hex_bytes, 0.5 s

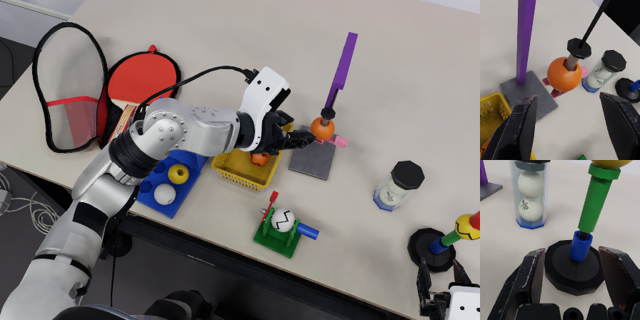R 324 624 144, 14 21 97, 98 -14 -11, 44. L 92 497 326, 81 48 35, 52 -30 -80, 50. Camera 687, 0 88 48, 100 0 0

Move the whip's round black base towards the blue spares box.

7948718107D879993F7A6800800800800800800663
